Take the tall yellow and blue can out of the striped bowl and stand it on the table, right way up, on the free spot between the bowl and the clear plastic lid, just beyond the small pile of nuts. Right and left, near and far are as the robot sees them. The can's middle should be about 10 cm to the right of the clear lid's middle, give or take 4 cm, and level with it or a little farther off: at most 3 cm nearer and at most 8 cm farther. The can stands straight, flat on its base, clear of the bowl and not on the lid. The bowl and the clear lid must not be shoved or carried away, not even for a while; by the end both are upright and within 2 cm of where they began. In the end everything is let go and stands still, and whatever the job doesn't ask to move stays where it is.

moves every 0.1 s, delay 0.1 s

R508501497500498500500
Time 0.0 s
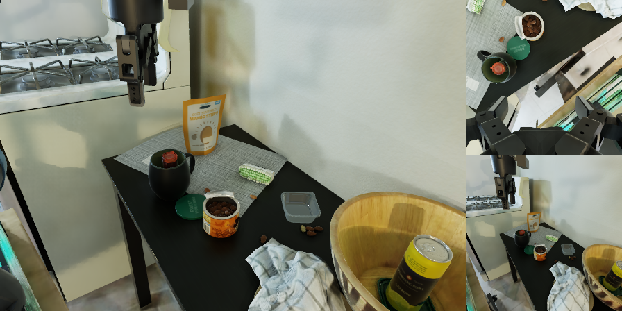C534 R465551368499600500501500400085

R517502494500496499500
R533505489500494499500
R543506486500494499500
R557508481500494500500
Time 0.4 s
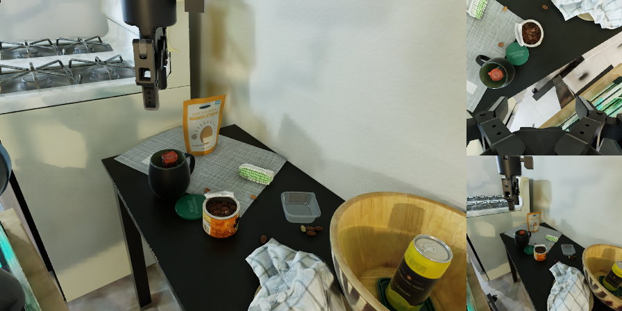C534 R473552365500600500506500400085

R563509479500494500500
R567510477500494500500
R566510477500494500500
R567509477500494499500
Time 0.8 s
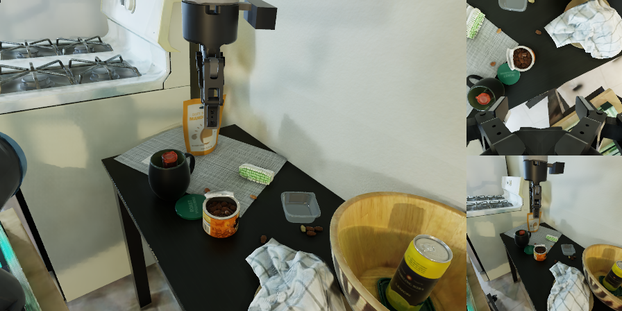C534 R495555357500600500514500401085

R568510477500494499500
R567510477501494499500
R567511477501495500500
R566513477500495500500
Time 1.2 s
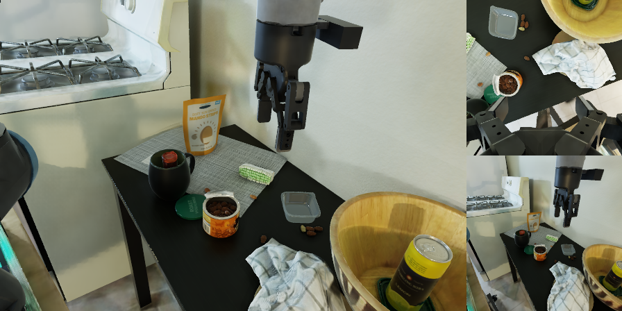C534 R520558348502600501521500402085

R566515478500494500500
R565518478500494500500
R565520478500494500500
R561522479500494500500
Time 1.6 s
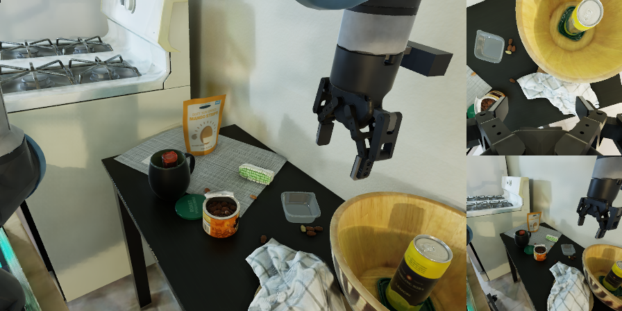C534 R544563340502600501528500404085

R557524480500494500500
R546523483501494500500
R538522486500494499500
R526517490500494499500
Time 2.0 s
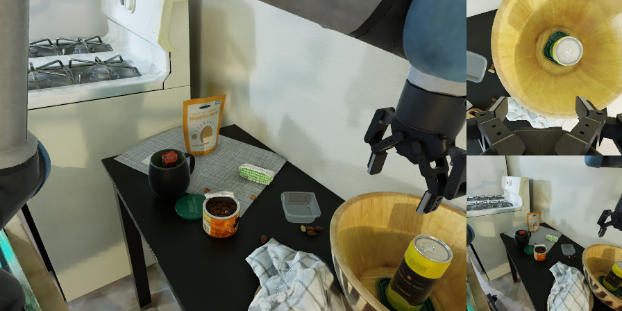C534 R564571333503600501535500406085

R519514493500495499500
R509508496501497500500
R503505498
R500502499
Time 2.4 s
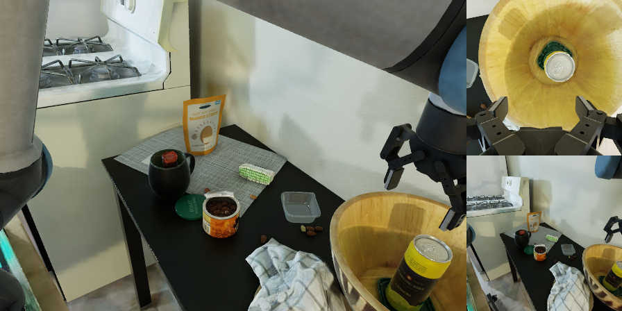C534 R570575331504600502541500409085

R500502499
R500502499
R499502499
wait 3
R506504498500500499500
R513507497501500498500
R525514495502500497500
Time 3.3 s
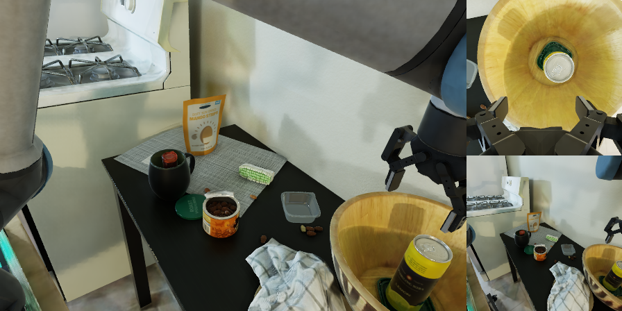C534 R571576330504600502541500409085

R531518494502500496500
R529529494502500496500
R521536495501500496500
R511539497502500496500
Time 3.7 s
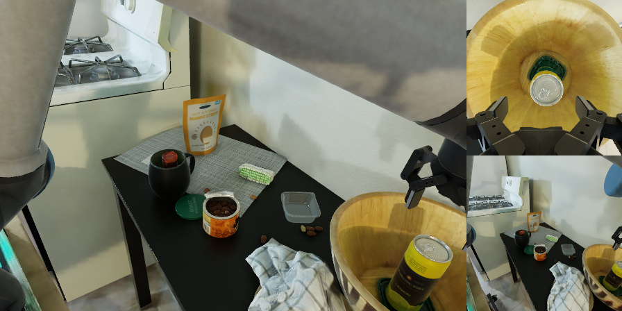C534 R581584328509599504541500409085

R504538499501500496500
R500532500
R500528501
R500519501
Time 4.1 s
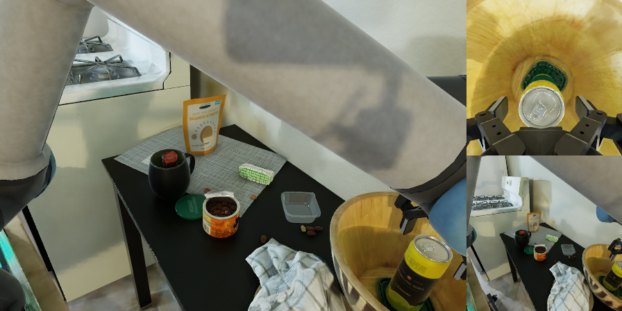C534 R583597328513599506541500409085

R499515501
R499508501
R499505501
hold
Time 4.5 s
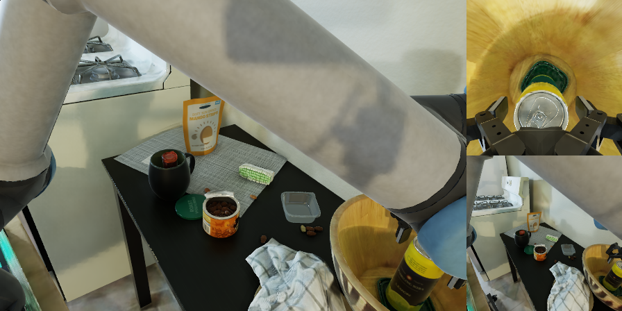C534 R583601328513599506541500409085

hold
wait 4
R500500500501500500460
R500499500501500500460
R500499500500500500460
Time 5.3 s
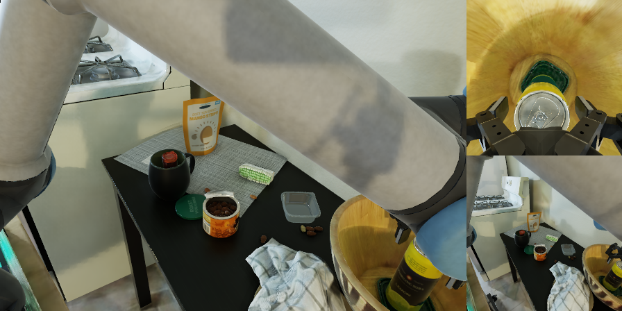C534 R583601328513599506541500409077

R500500500500500500460
R500499500500500500460
R500499500500500500460
R500493500500500500460
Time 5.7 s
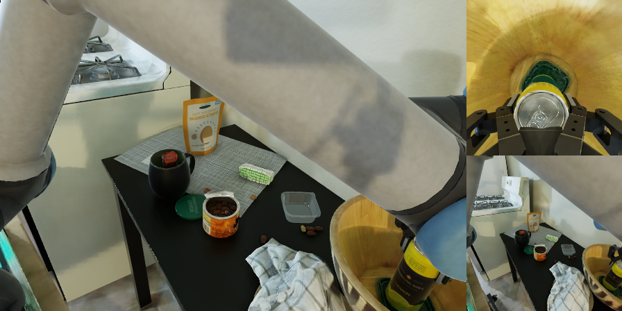C534 R583601328513599506541500409054

R500486500500500500460
R500471501500498499490
R501459502500496499490
R501442505500488499490
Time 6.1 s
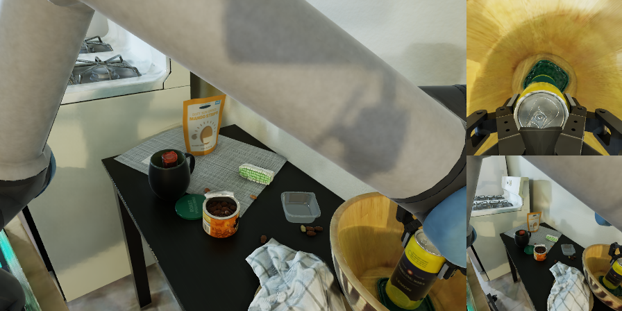C534 R582597328512599506542501409054

R501433508500480499490
R498427518500475498490
R496428527500475498490
R491437543500475499490
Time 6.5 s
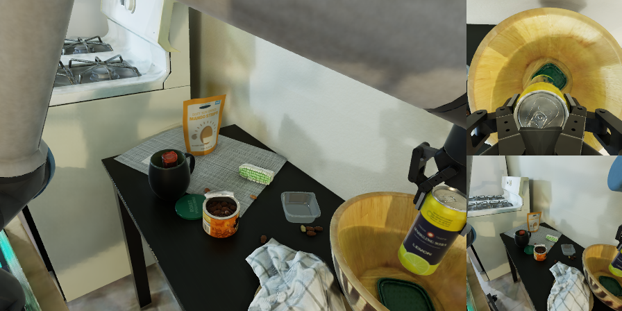C534 R581575332510599509562501422054

R489447553500475499490
R485465565501475499490
R485476569501475498490
R483488572501475498490
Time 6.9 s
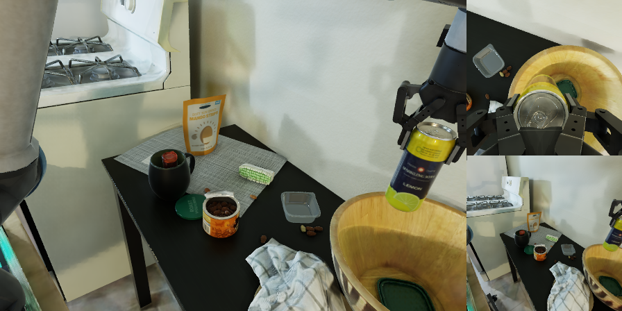C534 R577560351507599512583501445054

R484493572500474498490
R485509565500475499490
R488522559500475500490
R493544539500481500490
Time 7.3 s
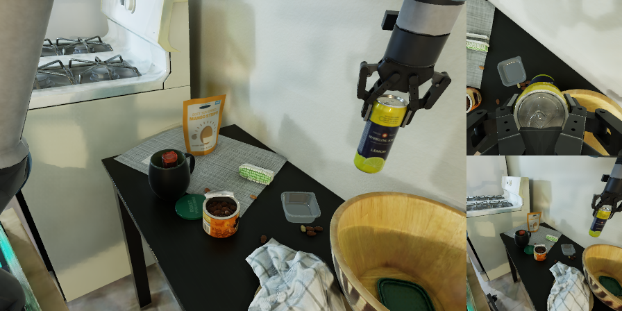C534 R572561376503599514597501474054

R498557524500486500490
R502561507500493499490
R504557502501497499490
R504547499
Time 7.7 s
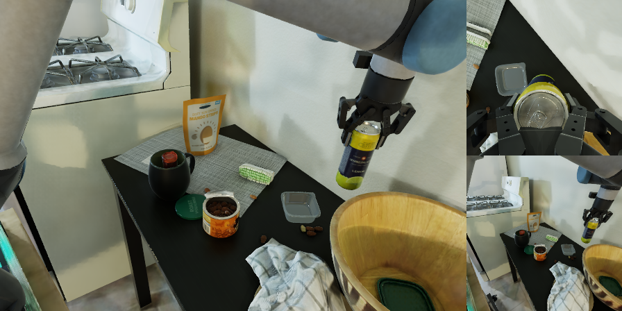C534 R571581384501599514599501490054

R503540498
R502527498
R502521498
R502510499
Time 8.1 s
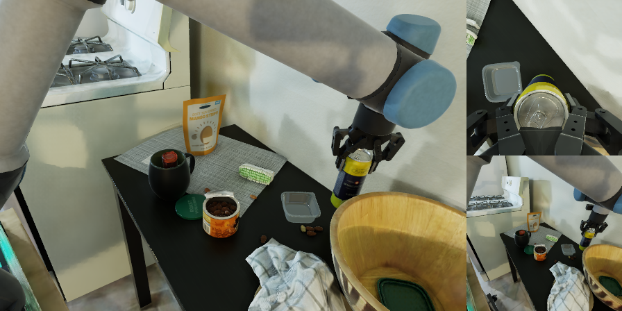C534 R572595384501599515599500490054

R502504499
hold
hold
R501499499
R501499499
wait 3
R501507499
R501514499
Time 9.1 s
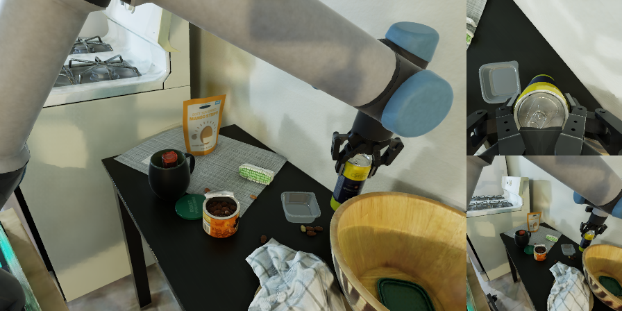C534 R572597384501599515599500490054

R501520499
R500520500
R500518500
R499515500
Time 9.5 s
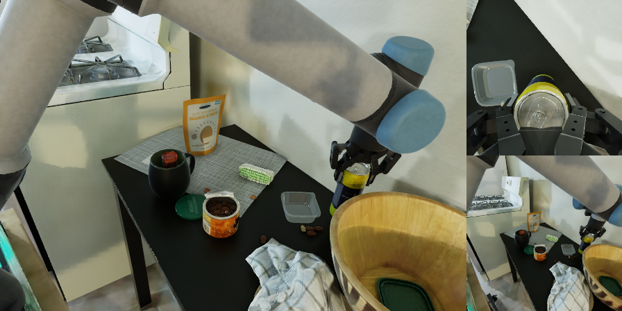C534 R573603383502599515599500490054

R499511500
R499509500
R499506500
R499504500
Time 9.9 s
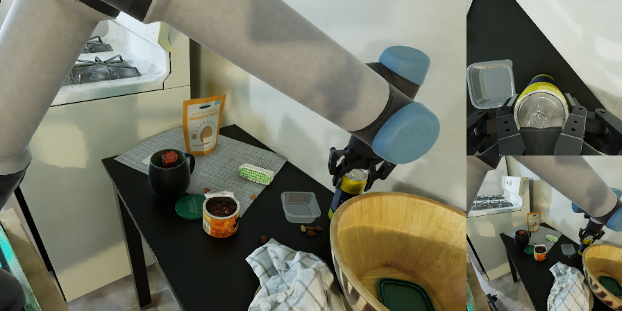C534 R573606383502599515599500490054

R499502500
R499502500
R499502500
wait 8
R499501500499500501531
R499501500499500501531
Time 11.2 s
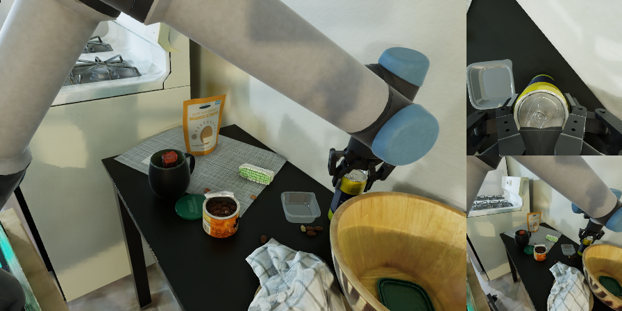C534 R573607383502599515599500490054

R499502500500500500531
R500501500500500500525
R500494500500500500513
R501486500
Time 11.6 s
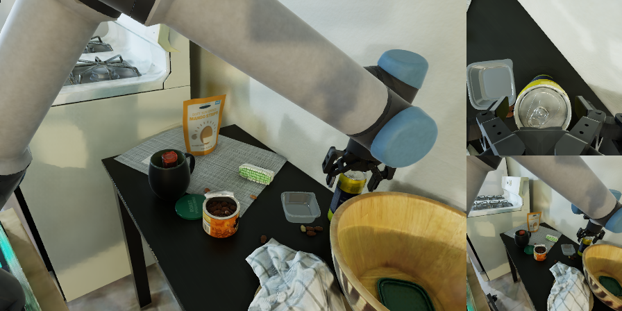C534 R572607383501599515599501490084

R500474500
R501464501
R499450498
R498443496
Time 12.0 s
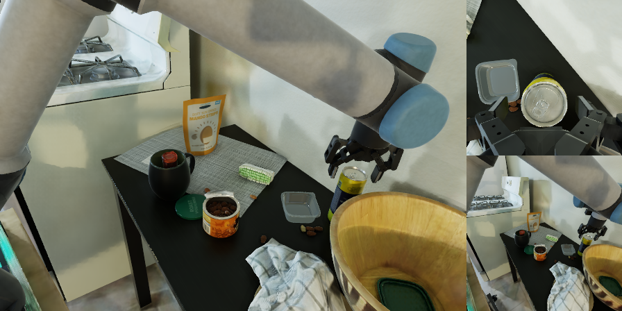C534 R572599383500599515599501490085

R492446490
R488455486
R486468485
R488476488
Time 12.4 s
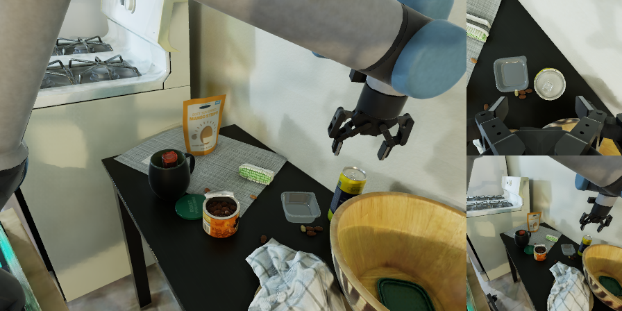C534 R568583379500599515599501490085

R494487493
R498493497
R500496499
R500497499
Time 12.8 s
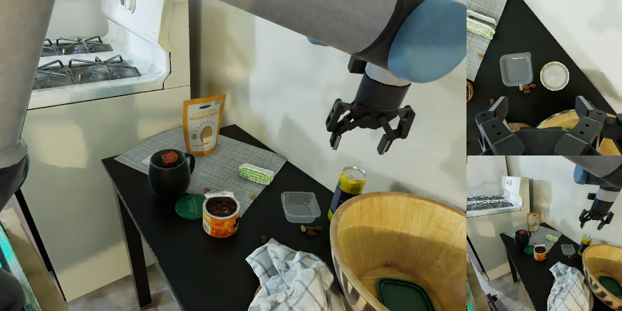C534 R566579377501599515599501490085

R500497499
R500497500
R500497500
hold
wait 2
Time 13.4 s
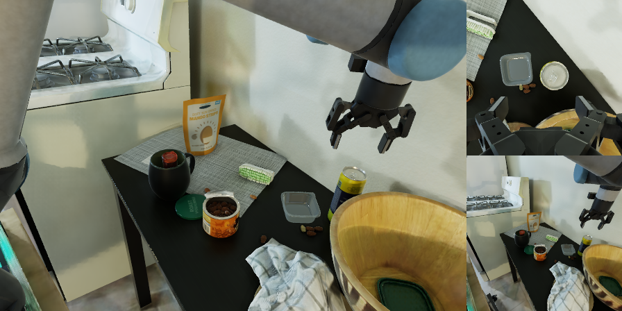C534 R566578377501599515599500490085

hold
hold
hold
hold
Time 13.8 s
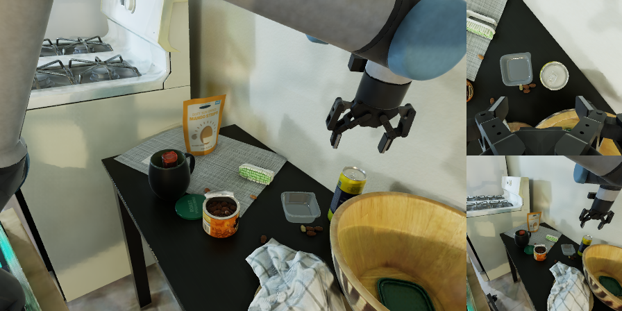C534 R566578377501599515599500490085

hold
hold
hold
hold
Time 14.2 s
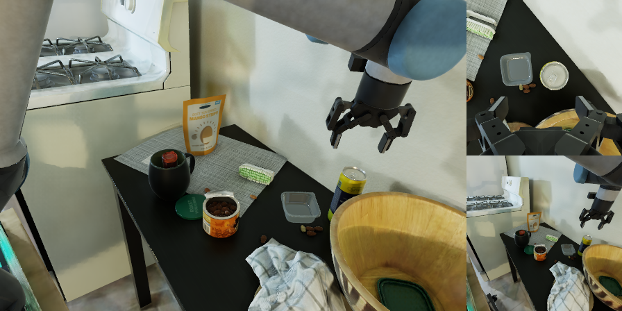C534 R566578377501599515599500490085

hold
hold
hold
hold
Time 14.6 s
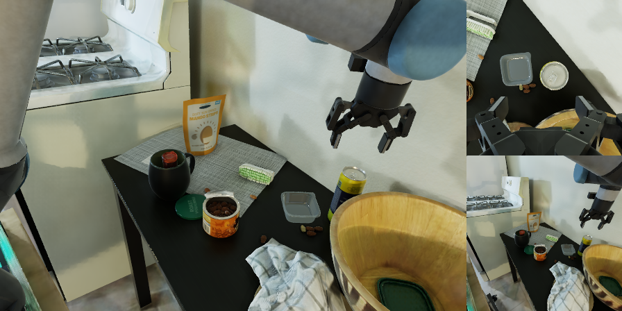C534 R566578377501599515599500490085

done
